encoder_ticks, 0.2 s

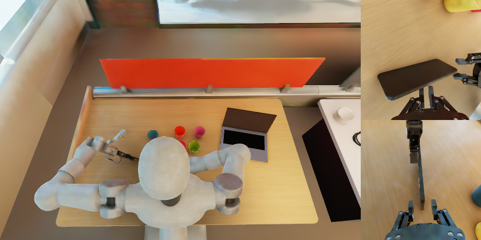R joints 53 20 -115 -102 50 9 -34, 280 160 70, 42 75 -52, 91 -35 23, 32. L joints -30 72 58 -92 -76 56 -31, 307 270 79, -5 -57 -82, -31 -77 56, 8. Camera -139 -29 1341, 50 -2 -87, -3 -100 0
2652,2271,734,891,2616,2156,1662,32,1705,2868,2710,1006,1185,2690,1694,8

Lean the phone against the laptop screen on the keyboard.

2643,2246,739,927,2620,2150,1671,32,1705,2868,2710,1006,1185,2690,1694,9
